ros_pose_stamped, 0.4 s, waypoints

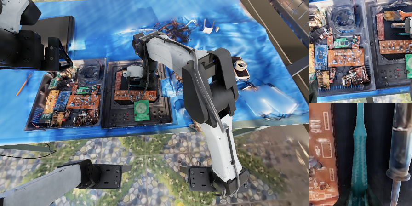R 387 46 20, -2 15 -99, 100 1 -2, 14. L 273 271 301, 46 0 -89, -2 -100 -1, 98. Camera 53 -1 547, 42 1 -91, 2 -100 -1
right_pose: {position: {x: 0.3871, y: 0.0462, z: 0.0199}, orientation: {x: -0.702, y: -0.708, z: -0.047, w: 0.059}}
right_gripper: {position: 0.0136}
left_pose: {position: {x: 0.2733, y: 0.2709, z: 0.3012}, orientation: {x: -0.972, y: 0.008, z: -0.234, w: 0.003}}
left_gripper: {position: 0.0978}

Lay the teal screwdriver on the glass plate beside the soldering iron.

right_pose: {position: {x: 0.3898, y: 0.0475, z: 0.0277}, orientation: {x: -0.702, y: -0.708, z: -0.053, w: 0.058}}
right_gripper: {position: 0.0284}
left_pose: {position: {x: 0.2733, y: 0.2708, z: 0.3011}, orientation: {x: -0.972, y: 0.009, z: -0.234, w: 0.003}}
left_gripper: {position: 0.0982}
